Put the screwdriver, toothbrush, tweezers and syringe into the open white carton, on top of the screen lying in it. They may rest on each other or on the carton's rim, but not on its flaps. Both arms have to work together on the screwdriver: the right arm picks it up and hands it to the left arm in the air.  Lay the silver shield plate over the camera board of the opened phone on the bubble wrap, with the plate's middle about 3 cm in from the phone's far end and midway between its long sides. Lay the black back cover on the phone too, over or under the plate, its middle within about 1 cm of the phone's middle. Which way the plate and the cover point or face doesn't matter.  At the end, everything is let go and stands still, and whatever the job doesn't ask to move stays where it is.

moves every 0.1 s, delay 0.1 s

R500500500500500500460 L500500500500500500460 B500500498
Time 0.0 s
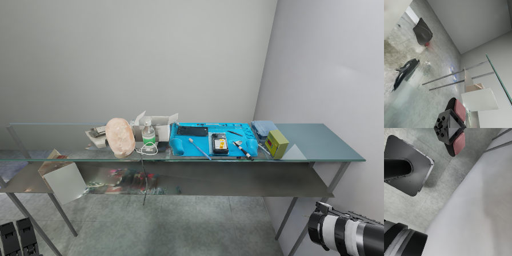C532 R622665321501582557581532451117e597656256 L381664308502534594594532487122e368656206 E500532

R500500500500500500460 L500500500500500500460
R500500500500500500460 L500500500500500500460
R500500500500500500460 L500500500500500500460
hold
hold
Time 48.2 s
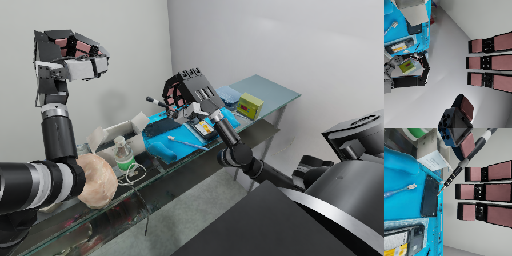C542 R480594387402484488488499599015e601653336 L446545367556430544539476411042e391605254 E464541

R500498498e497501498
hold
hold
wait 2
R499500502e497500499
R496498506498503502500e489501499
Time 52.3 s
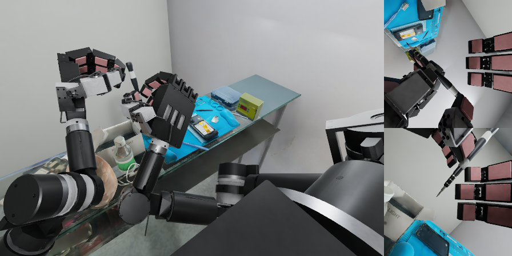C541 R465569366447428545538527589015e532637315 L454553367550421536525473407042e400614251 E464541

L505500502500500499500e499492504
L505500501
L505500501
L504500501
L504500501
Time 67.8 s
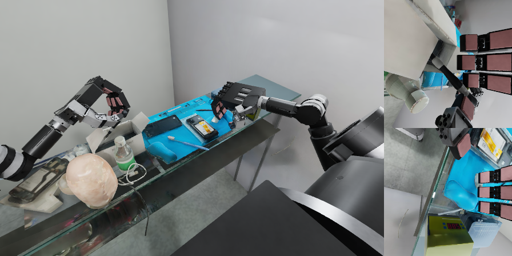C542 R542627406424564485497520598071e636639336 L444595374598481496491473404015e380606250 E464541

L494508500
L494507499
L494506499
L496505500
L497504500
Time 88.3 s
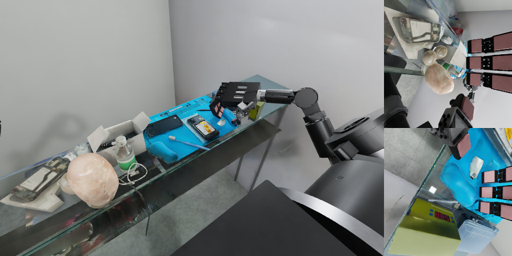C542 R546632414437572470481523595071e636634345 L388572321598481497492474404040e327599199 E464541

R499499493499503498500
R499499495500503499500
R499499496500502499500
R499500495499502499500
R500499496500503499500
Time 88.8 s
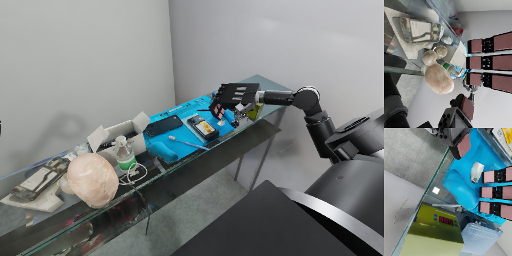C542 R545631411437573473486524596071e636634345 L388572321598481497492474404040e327599199 E464541

R500499496
R499499496500501499500
R499500497499502499500
R499499498
R500499497500501499500
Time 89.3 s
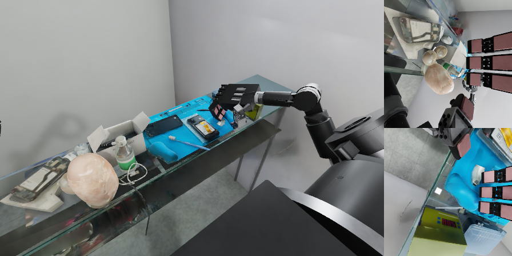C542 R545631409438574474490525596071e636634346 L388572321598481497492474404040e327599199 E464541

R500500497
R499499498500501500500
R499500498500502500500
R500500498
R500499498500501499500
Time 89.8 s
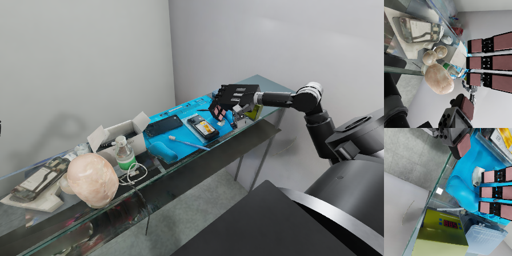C542 R544631408438574476493526596071e635634347 L388572321598481497492474404040e327599199 E464541

R499499498
R499499498500501500500
R500500497
R500500497499501499500
R499500498
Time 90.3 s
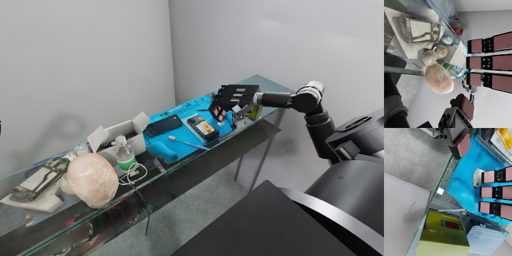C542 R544631406438575476495526596071e635634347 L388572321598481497492474404040e327599199 E464541

hold
hold
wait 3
R503501495500502500500
R506502490
R507503488501502500500
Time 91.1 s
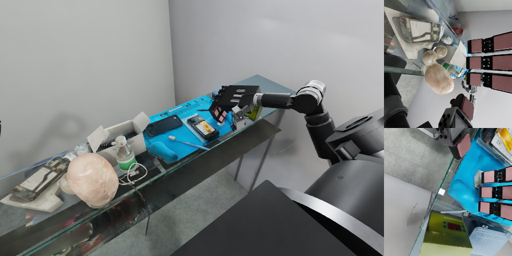C542 R545631405438575477497527596071e635634347 L388572321598481497492474404040e327599199 E464541

R507503488500503500500
R504506494
R501509499
R495507501500503500500
R491503503500506500500
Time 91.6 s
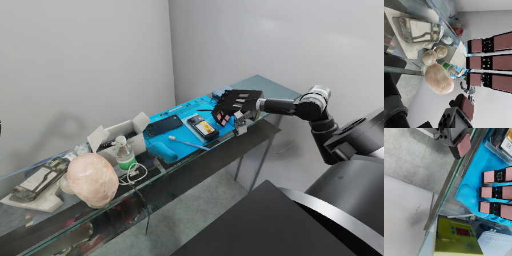C542 R546634401437575480501527596071e637635343 L388572321598481497492474404040e327599199 E464541

R492499502500504500500
R492499502500504500500
R492500503500505500500
R491499503501504500500
R494499502
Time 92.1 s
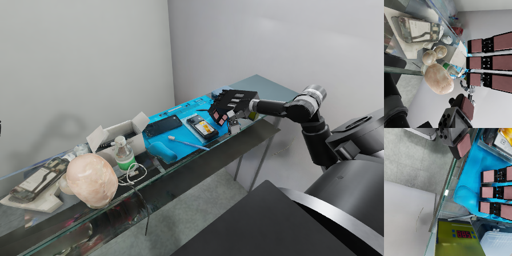C542 R542634403435575486510527596071e629638346 L388572321598481497492474404040e327599199 E464541

R495499501500503500500
R495500501500504500500
R493499502500503500500
R495500502500503500500
R495500501500503500500
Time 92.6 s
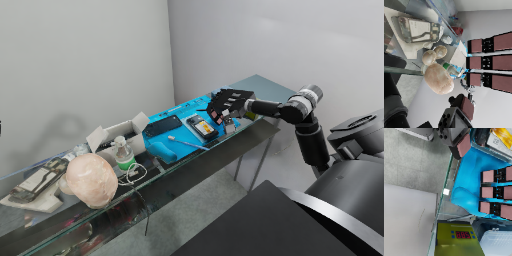C542 R539634404435575490516527595071e622640348 L388572321598481497492474404040e327599199 E464541

R495500501
R495499501500502500500
R497500501
R497500501500502500500
R497500501
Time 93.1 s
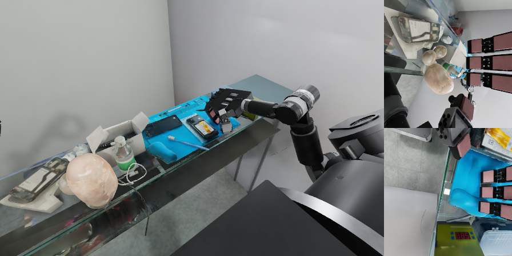C542 R537634404435575492520527594071e618641349 L388572321598481497492474404040e327599199 E464541

R497499500500501500500
R498500500500502500500
R498500501
R497500501
R497500501500501500500
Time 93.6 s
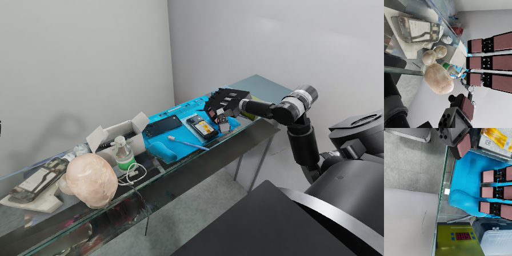C542 R536634405434575494522527594071e615641350 L388572321598481497492474404040e327599199 E464541

R498500501500502500500
R498500500
R497500500500502500500
R497500501
R497500501
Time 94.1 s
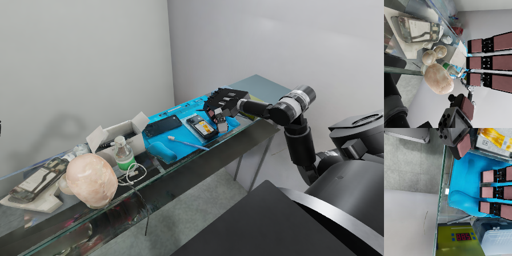C542 R535634405434575496525527593071e612642351 L388572321598481497492474404040e327599199 E464541

R499500500500501500500
hold
hold
hold
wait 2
R495500502500505500500
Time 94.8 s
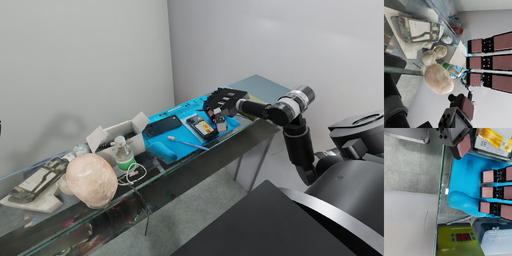C542 R535634405434575497526527593071e609642351 L388572321598481497492474404040e327599199 E464541

R490500504500511500500
R486499504501512500500
R486499503501511500500
R486499503500511501500
R486500503500511501500
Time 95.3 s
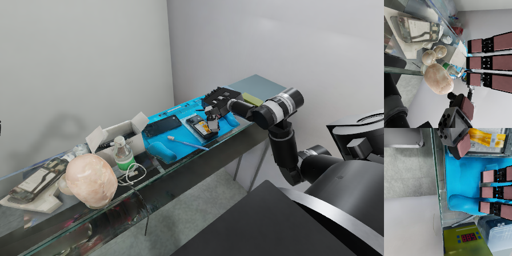C542 R530634408435575511544526586071e595644352 L388572321598481497492474404040e327599199 E464541

R487500504500512500500
R487499505500512500500
R486499505500511500500
R488500505500510500500
R492499502500506500500
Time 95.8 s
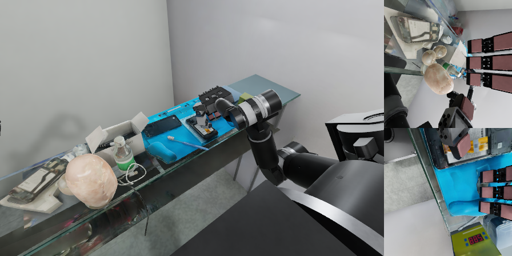C542 R524634411439575525563526573071e578643352 L388572321598481497492474404040e327599199 E464541

R493499502500506500500
R491500504500508500500
R491500503500507500500
R492500503500506500500
R494500504500506500500
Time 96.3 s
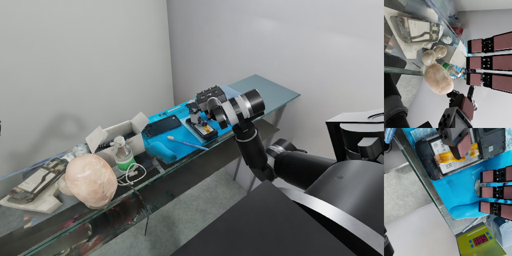C542 R520634413443575533572526564071e568641352 L388572321598481497492474404040e327599199 E464541

R494499503500505500500
R495499503500504500500
R495500503500504500500
R496500502500504500500
R496500502500504501500
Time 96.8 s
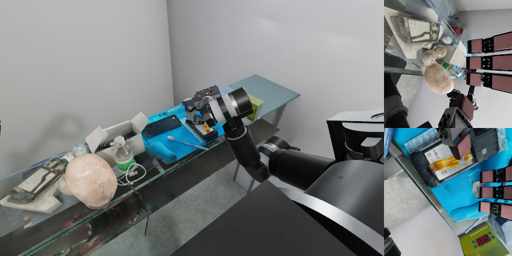C542 R518634415446575538578526557071e563639352 L388572321598481497492474404040e327599199 E464541

R496500502500503501500
R496500502500503500500
R497500502e490499495
R497499501500502500500e491500494
R497500500
